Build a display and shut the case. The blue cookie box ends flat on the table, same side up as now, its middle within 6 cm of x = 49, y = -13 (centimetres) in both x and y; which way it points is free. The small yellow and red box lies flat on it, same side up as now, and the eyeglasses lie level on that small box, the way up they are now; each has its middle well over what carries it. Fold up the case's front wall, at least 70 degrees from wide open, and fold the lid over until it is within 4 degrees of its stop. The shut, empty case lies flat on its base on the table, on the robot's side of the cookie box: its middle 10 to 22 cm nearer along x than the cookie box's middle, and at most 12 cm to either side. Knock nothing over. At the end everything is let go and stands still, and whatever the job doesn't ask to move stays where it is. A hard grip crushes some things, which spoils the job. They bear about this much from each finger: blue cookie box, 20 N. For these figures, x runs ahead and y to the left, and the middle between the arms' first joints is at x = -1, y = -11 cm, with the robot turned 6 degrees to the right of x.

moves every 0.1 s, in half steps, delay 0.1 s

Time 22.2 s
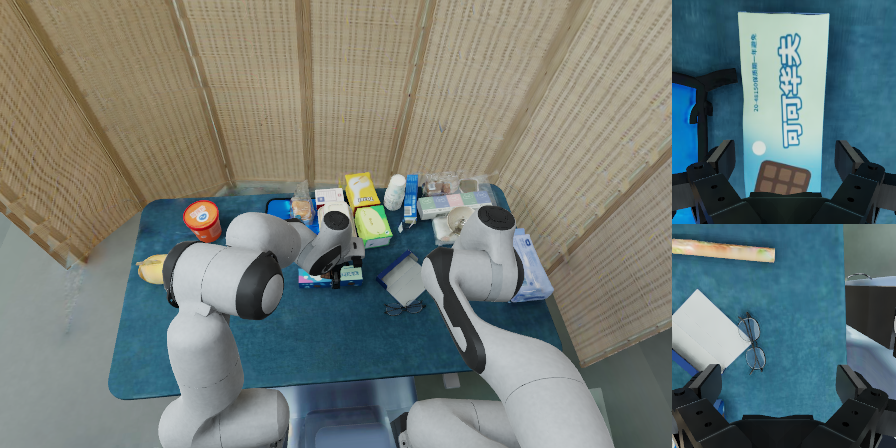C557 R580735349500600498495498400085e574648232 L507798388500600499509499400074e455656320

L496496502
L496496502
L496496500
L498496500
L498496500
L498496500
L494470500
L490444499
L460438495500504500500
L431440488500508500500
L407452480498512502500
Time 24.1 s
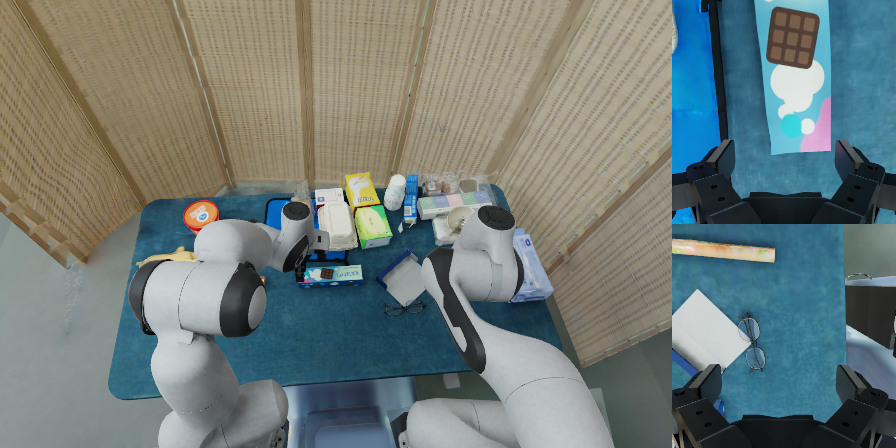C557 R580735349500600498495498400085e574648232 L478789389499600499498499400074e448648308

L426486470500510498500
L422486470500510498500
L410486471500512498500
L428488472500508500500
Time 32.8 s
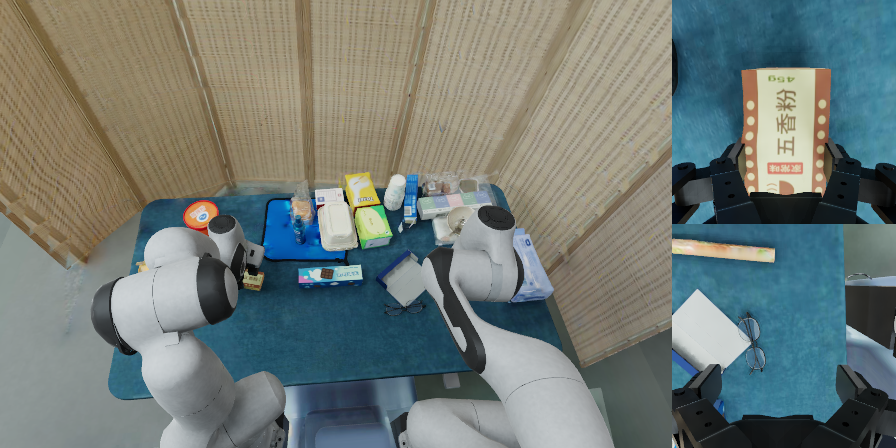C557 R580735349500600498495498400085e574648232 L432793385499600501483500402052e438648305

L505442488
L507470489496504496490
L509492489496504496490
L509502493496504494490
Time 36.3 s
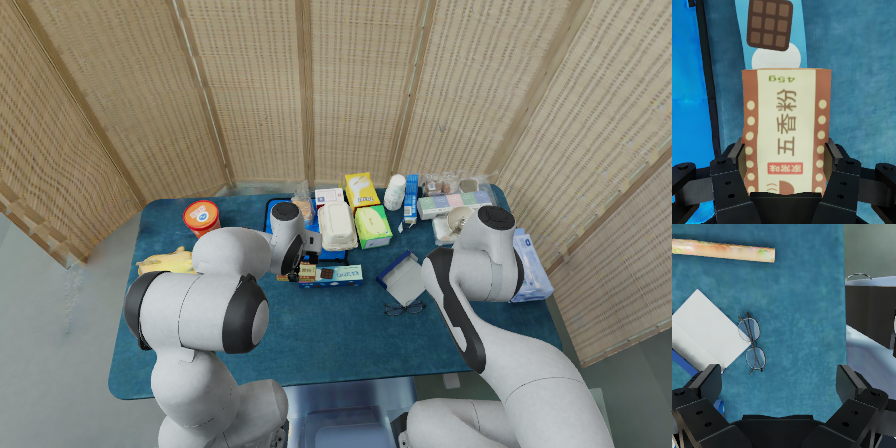C557 R580735349500600498495498400085e574648232 L479785386502600499497499400052e451646303

L570504508502490506490
L573504510502490506490
L573504510502490504490
L571504512502488504490
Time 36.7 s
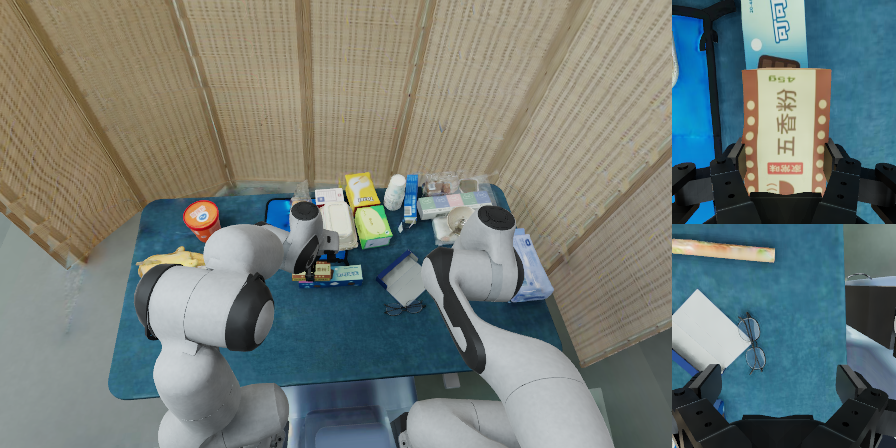C557 R580735349500600498495498400085e574648232 L491785387502600499501499400052e453647305

L567504509502490504490
L553512510502492506490
L541520509502492506490
L529524508502494506490
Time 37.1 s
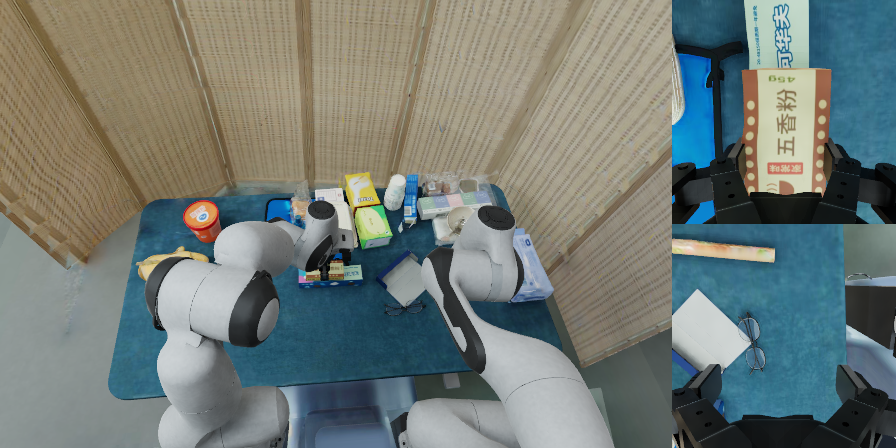C557 R580735349500600498495498400085e574648232 L501785387502600499505499400052e455649309

L521524508502494506490
L515522509502494506490
L507516511504496506490
L501516510504496506490
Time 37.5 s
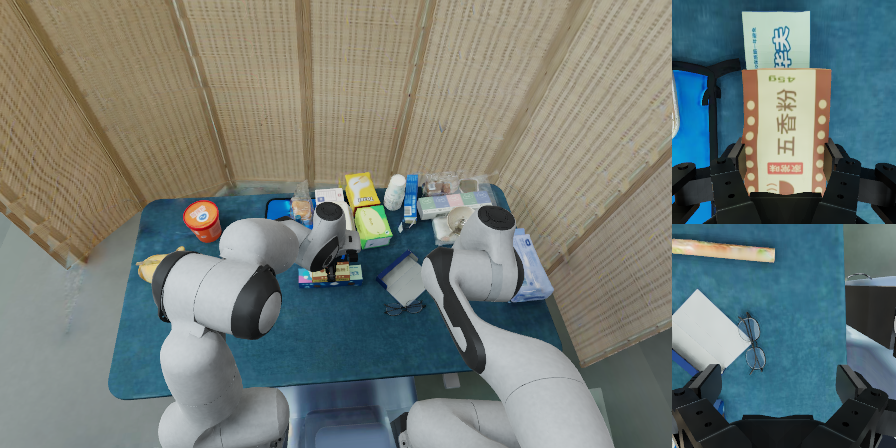C557 R580735349500600498495498400085e574648232 L505788387502600497506497400052e455650312

L497518510505496506490
L495522508505496506490
L495520508506498504490
L499516508506498504490
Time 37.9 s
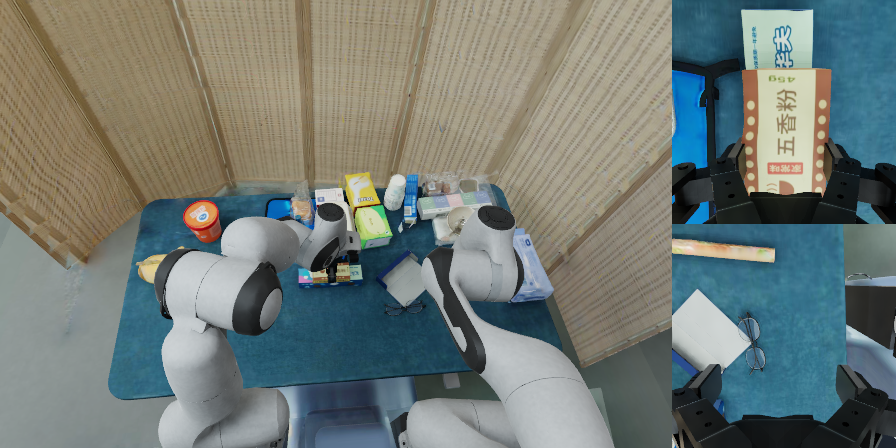C557 R580735349500600498495498400085e574648232 L504790387502600497506497400052e456651313

L499512510506498504490
L499508510506498504490
L499506510506498504490
L499506510506498504490
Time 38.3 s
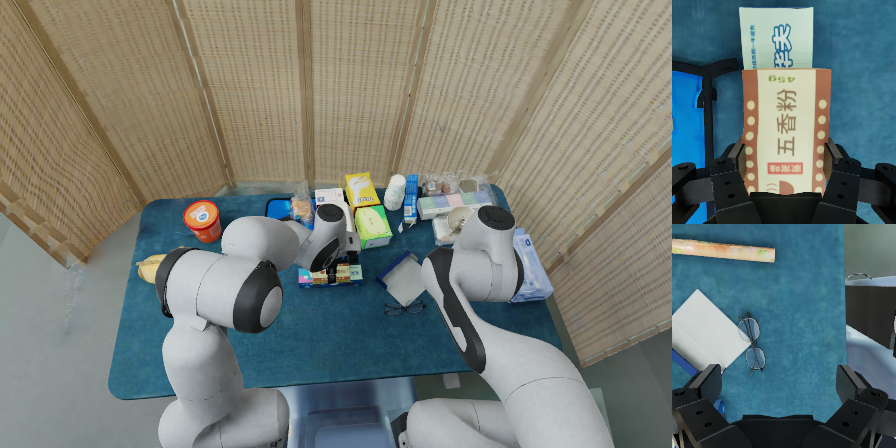C557 R580735349500600498495498400085e574648232 L504791387501600497506497400052e456652314

L499506508506498502490
L502504504
L500504502
hold
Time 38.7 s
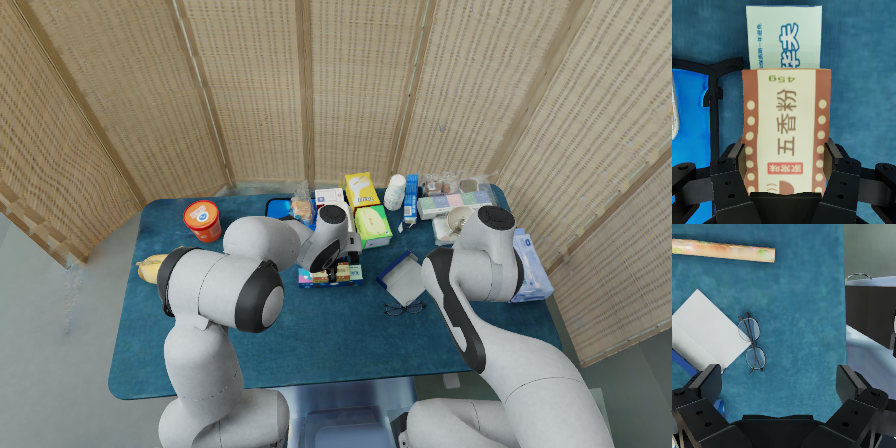C557 R580735349500600498495498400085e574648232 L504791388500600499507499400052e456652315

hold
hold
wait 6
L498502498500500500522
L498502498500500500522
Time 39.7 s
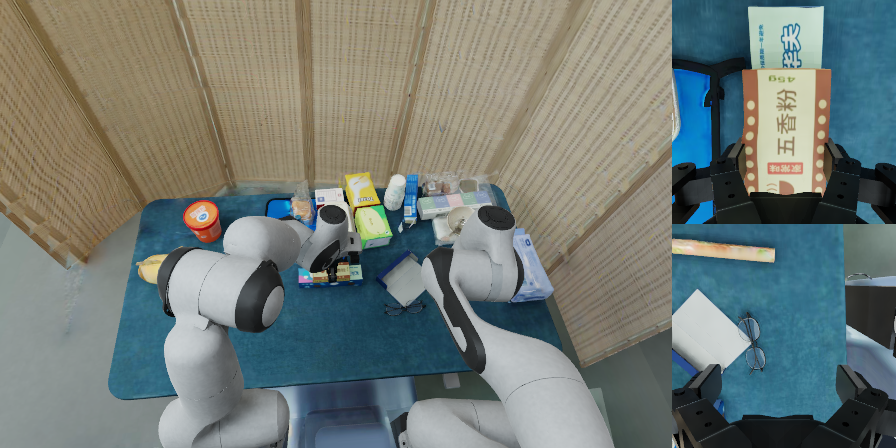C557 R580735349500600498495498400085e574648232 L504791389500600500507500400058e456652315

L498502498500500500522
L498500496500500500511
L498494496
L498490498
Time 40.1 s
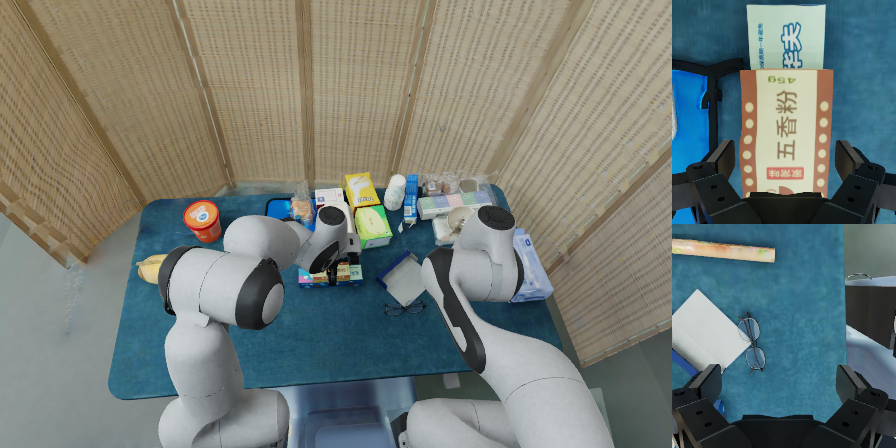C557 R580735349500600498495498400085e574648232 L504793388501600499507499400074e456653316

L498488498
L498488498
L498488498
L498488498
L498490498
R487520507500498500477 L498466498
R477540512500496500477 L498444496
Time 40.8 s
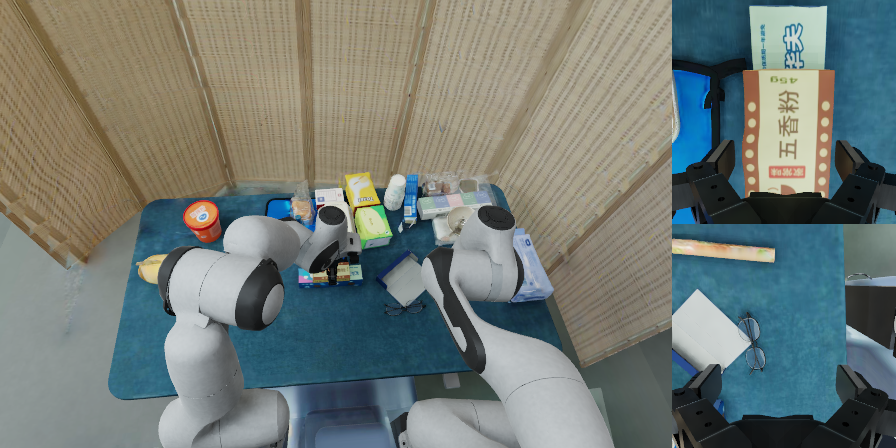C557 R580735349500600498495498400083e574648233 L505791389501600500507500400074e456652314

R462564521500492500479 L486440481498500494511
R450584528500490500493 L475442468497498486511
R443586530500490502500 L463454459498500480510
R441590531500490502500 L448474448498502474500
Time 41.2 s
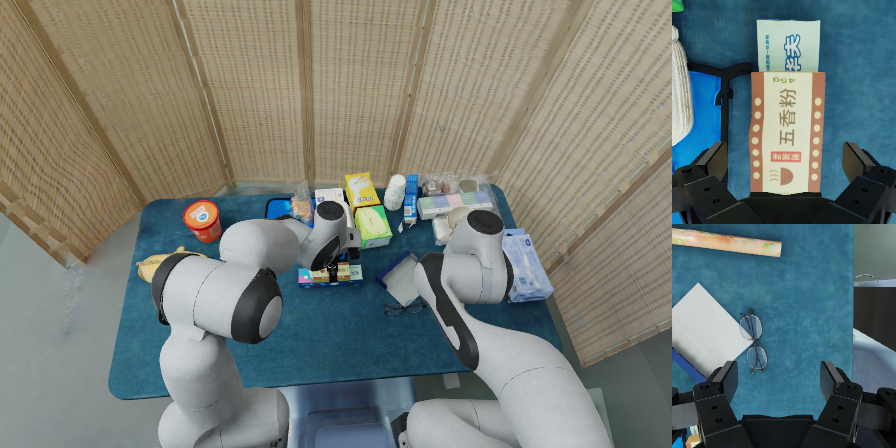C557 R576743351501600498500498400062e574646237 L504783387505600500509500400085e456648307

R441590533500492502500 L444486443502502470500
R443586532500492502500 L445496441505504468500
R441588531500492502500 L443498441505504468500
R439588531500492502500 L445496441505502468500
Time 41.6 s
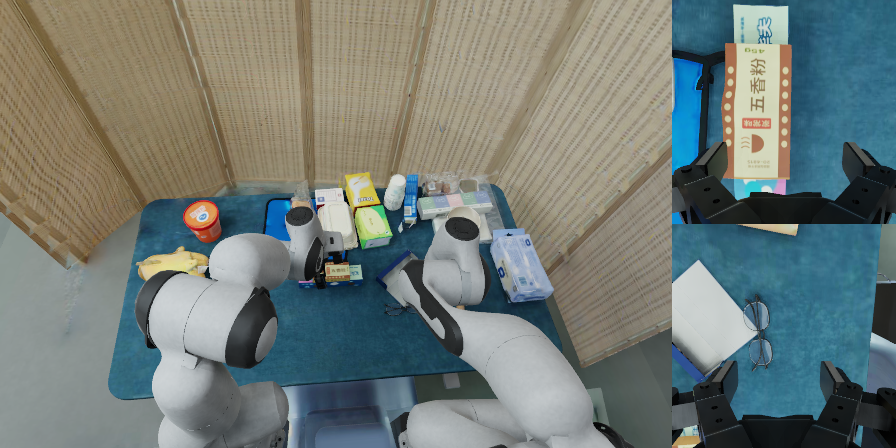C557 R569755355501600499506499400062e574643247 L496782379521598500508498400085e455644297

R439586531500494502500 L450492448507502468500
R444590528500494502500 L450490448507502468500
R446594528500494502500 L452488444507504466500
R452590524500494502500 L456486448505504466500
